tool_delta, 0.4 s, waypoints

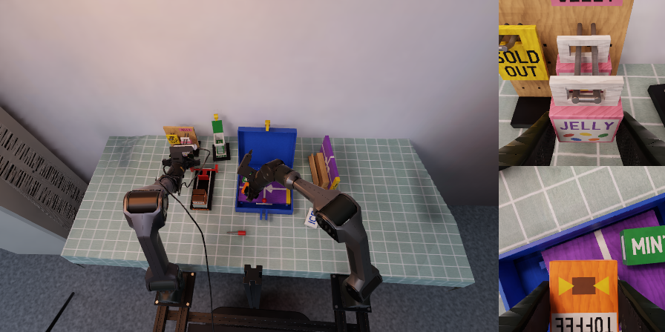R -19 977 469, -35 93 14, 39 1 92, 44. L -282 963 625, 2 50 86, 100 -1 -2, 42. Camera 1053, -2 86 50, 100 2 0

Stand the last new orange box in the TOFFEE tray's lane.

R505501490499501500495 L500500500500500500495
